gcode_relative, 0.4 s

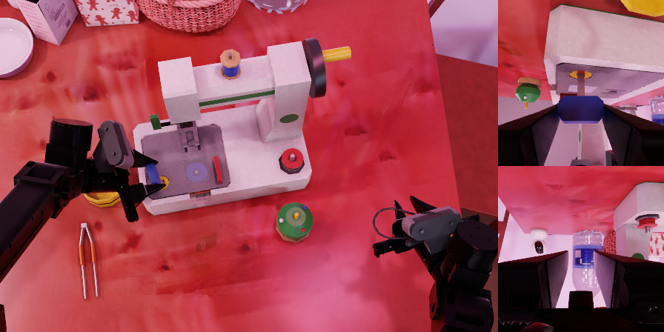R 283 -312 152, 84 21 -50, -24 97 0, 27. L 366 113 103, 24 -72 -65, 94 33 -2, 46. Camera -13 -43 1106, 36 -1 -93, -3 -100 0

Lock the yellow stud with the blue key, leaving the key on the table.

T1 G91 G1 X0.0 Y0.0 Z0.0 A0.0 B0.0 C0.0 S27.7
T2 G91 G1 X1.4 Y0.6 Z0.1 A-0.2 B0.0 C-17.2 S35.6
